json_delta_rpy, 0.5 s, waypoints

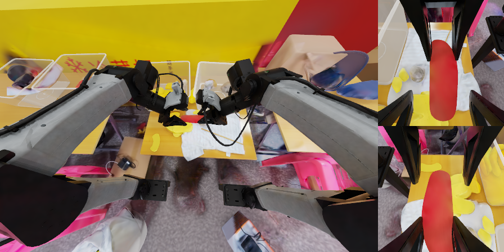R 273 -13 148, -4 76 -65, 100 4 -1, 35. L 276 54 151, -1 -76 -65, -100 1 0, 66. Camera 57 10 509, 44 6 -90, 5 -100 -4

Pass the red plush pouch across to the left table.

{"right": {"grip": 0.26}, "left": {"position": {"x": -3.8, "y": -12.4, "z": -11.5}, "rotation": {"roll": 0.2, "pitch": 1.0, "yaw": -1.0}, "grip": 0.67}}
